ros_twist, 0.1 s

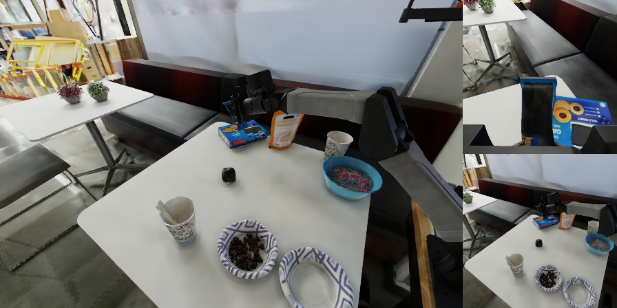R 663 -184 156, 83 -36 -42, -39 -92 1, 39. Camera 302 403 509, 45 -66 -60, -84 -55 -3

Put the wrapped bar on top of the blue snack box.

twist: {linear: {x: -0.003, y: -0.004, z: -0.004}, angular: {x: 0.00, y: 0.00, z: 0.00}}
gripper: {position: 0.036}
